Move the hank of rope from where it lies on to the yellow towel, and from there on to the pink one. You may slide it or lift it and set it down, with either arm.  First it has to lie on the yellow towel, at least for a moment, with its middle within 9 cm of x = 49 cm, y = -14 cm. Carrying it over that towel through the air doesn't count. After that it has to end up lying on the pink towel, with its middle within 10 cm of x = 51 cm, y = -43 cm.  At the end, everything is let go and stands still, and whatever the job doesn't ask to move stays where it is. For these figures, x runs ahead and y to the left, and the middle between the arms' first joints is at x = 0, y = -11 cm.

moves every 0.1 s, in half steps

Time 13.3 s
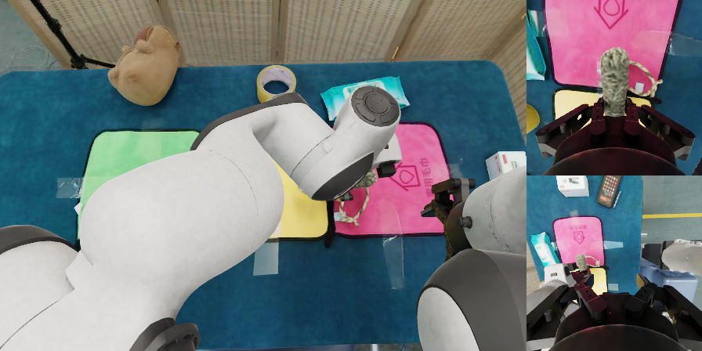C570 R557627267499600503498503400085e556545146 L540691313500600501514501401034e465572240

L603486520496496502490
L602488521496496502490
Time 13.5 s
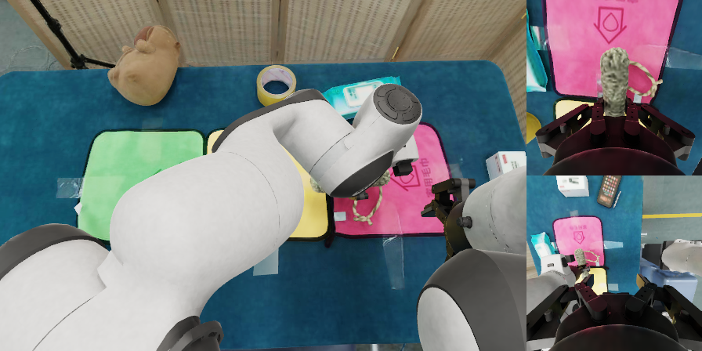C570 R557627267499600503498503400085e556545146 L548692314500600501514501401034e468576241

L601498523496494502490
L596504523498494501490
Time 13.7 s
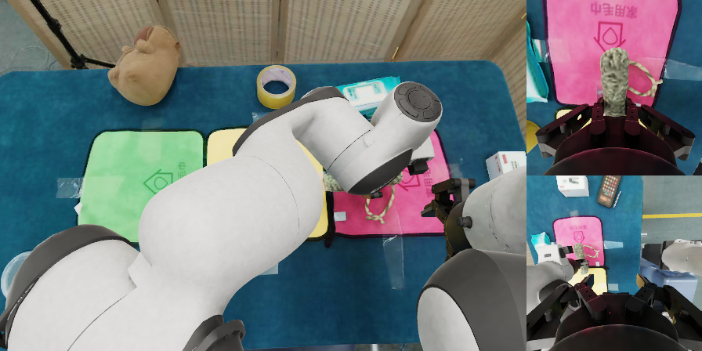C570 R557627267499600503498503400085e556545146 L555692315500600501514501401034e472581242

L587508522
L564504519
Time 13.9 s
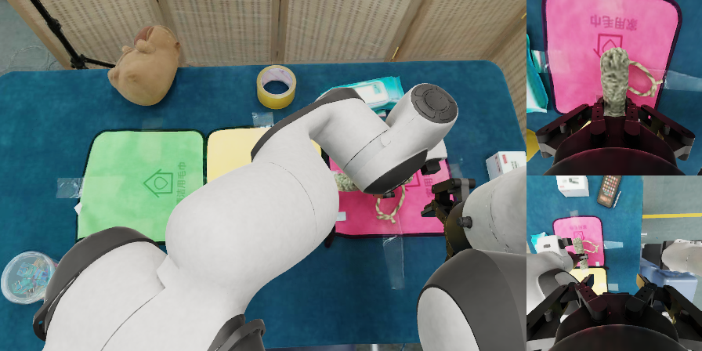C570 R557627267499600503498503400085e556545146 L561694315500600501514501401034e476587242

L544508518
L528510516
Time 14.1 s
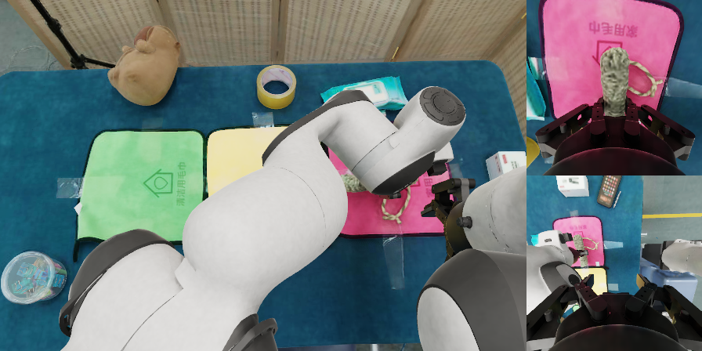C570 R557627267499600503498503400085e556545146 L564697316500600501514501401034e479591242

L521510515
L518508512
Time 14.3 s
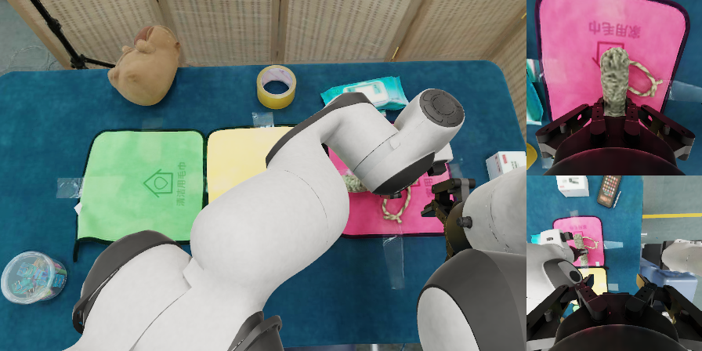C570 R557627267499600503498503400085e556545146 L565700316500600501514501401034e480595243

L515502511
L512496508
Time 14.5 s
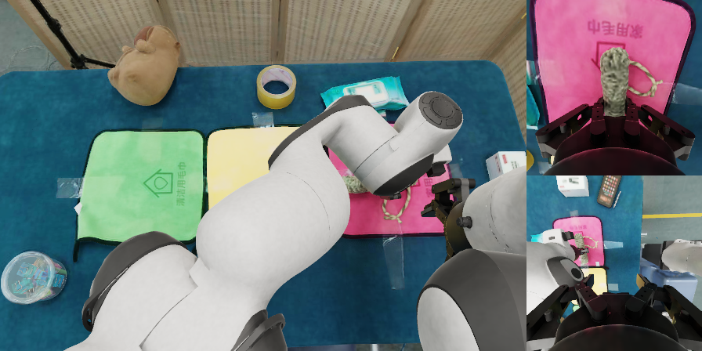C570 R557627267499600503498503400085e556545146 L566702317500600501514501401034e481597243

L509494507
L507492506
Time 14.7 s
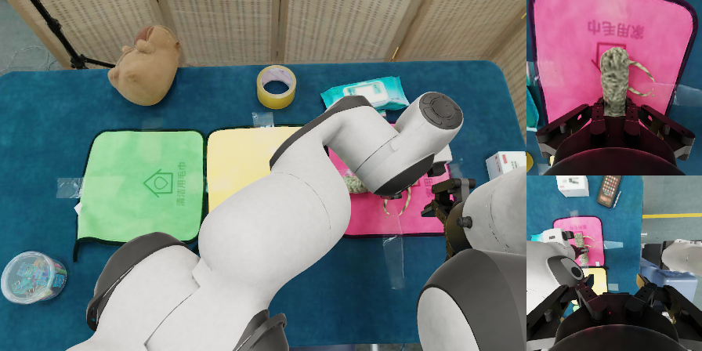C570 R557627267499600503498503400085e556545146 L566702317500600501514501401034e481598243

L504498505
L503502503
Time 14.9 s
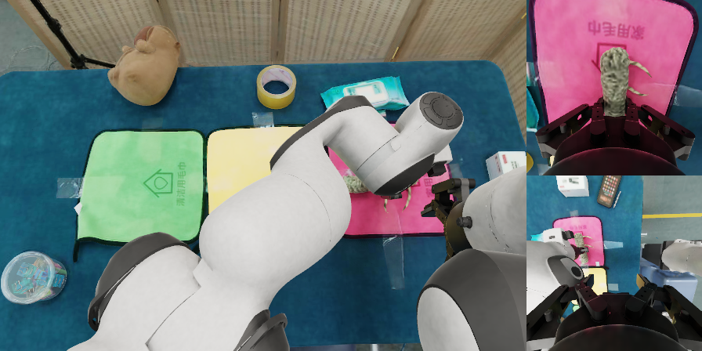C570 R557627267499600503498503400085e556545146 L566703317500600501514501401034e481598243

L503500503
L503500503
L503500503
L503500503
hold
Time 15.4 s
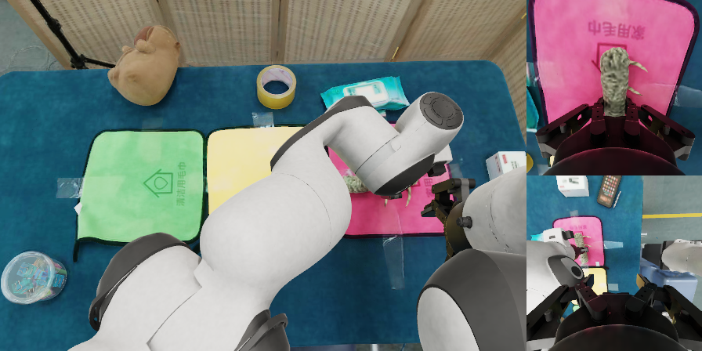C570 R557627267499600503498503400085e556545146 L567703317500600501514501401034e481599243

hold
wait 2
L503490501498498501521
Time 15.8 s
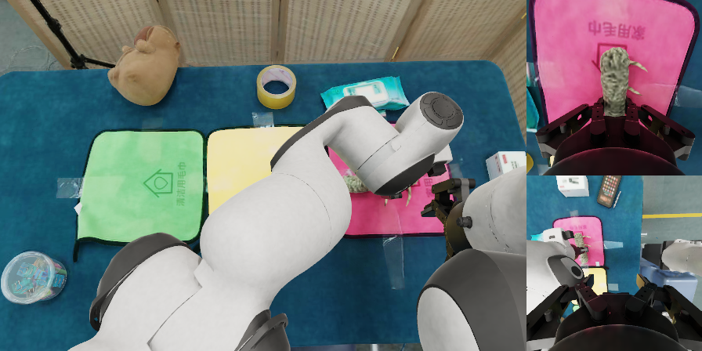C570 R557627267499600503498503400085e556545146 L567703317500600501515501401034e481599243

L500480500498498501521
L500470500496498502534
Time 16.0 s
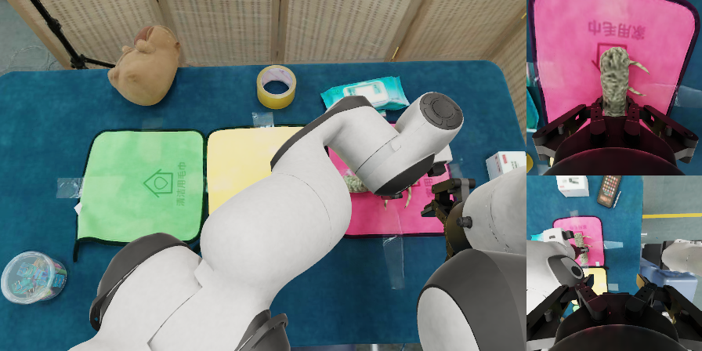C570 R557627267499600503498503400085e556545146 L567703317500600501515501401045e481599243

L500460500498498501527
L500432500498498501529
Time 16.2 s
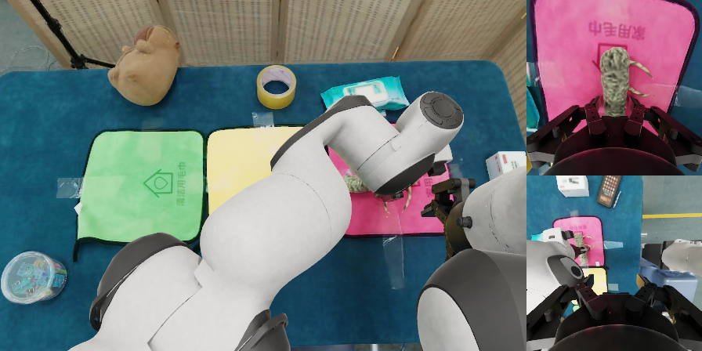C570 R557627267499600503498503400085e556545146 L567702318500600501515501401062e481599243

L497408499496498502520
L488378498496498502515
